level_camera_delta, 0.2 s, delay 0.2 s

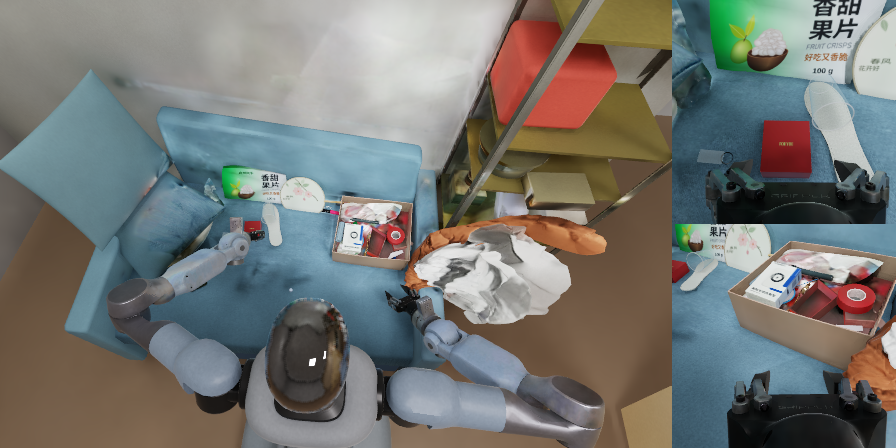R 231 1262 484, -31 62 72, 92 0 40, 60. L -323 1334 752, -2 78 62, 100 -2 5, 88. Camera 1425, 2 86 51, 100 -2 0

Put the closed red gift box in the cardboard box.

R500500500500500500501 L492512505499500500501
